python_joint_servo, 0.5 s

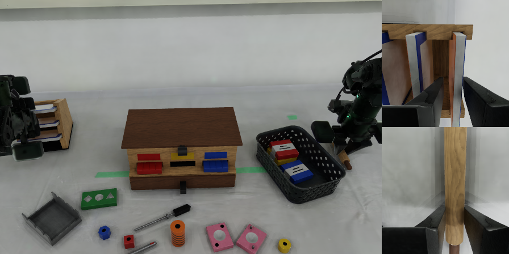R joints -10 139 95 -41 0 -6, 455 -390 14, 10 0 -99, -6 -100 0, 20. L joints 7 123 55 43 0 -90, 528 384 115, 90 11 -42, 42 6 91, 20. Camera -105 30 561, 78 -4 -62, -5 -100 0
right.servo_j([-0.171, 2.421, 1.661, -0.710, -0.003, -0.097])
right.gripper.move(0.020)
left.servo_j([0.119, 2.153, 0.964, 0.754, -0.008, -1.568])
left.gripper.move(0.020)

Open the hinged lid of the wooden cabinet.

right.gripper.move(0.009)
left.servo_j([0.054, 1.998, 0.750, 0.829, -0.082, -1.510])
left.gripper.move(0.022)
